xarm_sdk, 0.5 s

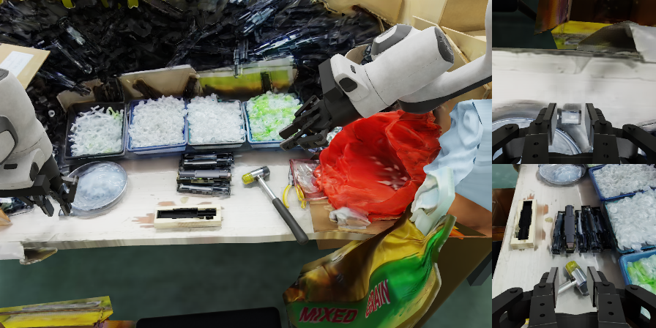R 497 -142 144, 8 76 -65, 99 -10 0, 28. L 437 350 46, 0 1 -100, 1 100 1, 27. Camera -124 -13 727, 69 -4 -72, -8 -100 -2
right.set_servo_cartesian([496.9, -142.1, 143.9, 179.9, -49.8, 84.1])
right.set_gripper_position(279)
left.set_servo_cartesian([437.1, 350.5, 46.5, 179.4, -0.1, 179.6])
left.set_gripper_position(273)

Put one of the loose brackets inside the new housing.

right.set_servo_cartesian([497.0, -142.0, 143.8, 179.9, -49.7, 84.1])
left.set_servo_cartesian([437.8, 351.5, 33.8, 179.7, -0.6, 179.4])
left.set_gripper_position(274)
